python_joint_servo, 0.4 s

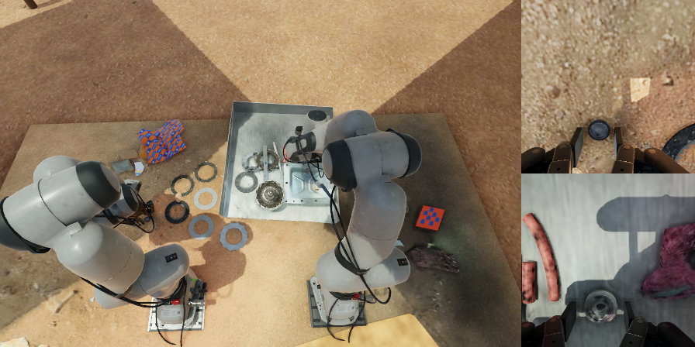R joints 5 25 1 -128 -1 153 11, 534 -246 18, -1 0 -100, -8 -100 0, 56. L joints 23 7 9 -162 -3 161 1, 274 482 11, -11 -7 -99, 54 -84 0, 38. Camera -93 -31 1139, 46 0 -89, -3 -100 -1
right.servo_j([0.086, 0.445, 0.022, -2.243, -0.019, 2.674, 0.195])
right.gripper.move(0.056)
left.servo_j([0.408, 0.114, 0.153, -2.829, -0.049, 2.809, 0.023])
left.gripper.move(0.038)

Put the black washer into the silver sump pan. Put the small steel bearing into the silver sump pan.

right.servo_j([0.085, 0.463, 0.022, -2.234, -0.019, 2.685, 0.194])
right.gripper.move(0.016)
left.servo_j([0.408, 0.119, 0.153, -2.827, -0.055, 2.814, 0.025])
left.gripper.move(0.000)
